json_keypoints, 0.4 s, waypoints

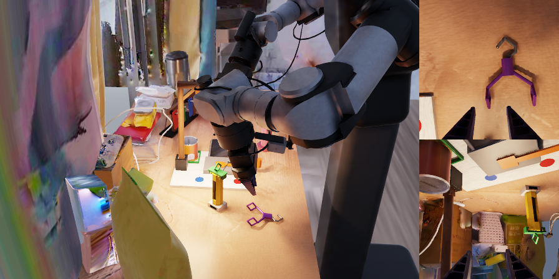R 350 -64 170, 33 67 -67, -90 44 0, 33. L 252 205 86, -35 -7 -93, 6 99 -10, 32. Camera 296 1116 759, 7 -86 -51, -100 -7 0
{"right": {"points": [310.6, -144.1, 250.3, 374.3, -75.9, 170.3, 326.6, -52.4, 170.0]}, "left": {"points": [294.9, 213.8, 197.7, 253.9, 230.8, 83.3, 250.9, 179.3, 88.5]}}

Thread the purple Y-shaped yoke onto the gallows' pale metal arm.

{"right": {"points": [310.5, -144.0, 250.2, 374.4, -75.9, 170.2, 326.2, -52.1, 170.0]}, "left": {"points": [281.0, 225.5, 180.7, 237.0, 250.9, 68.9, 237.9, 198.8, 68.8]}}
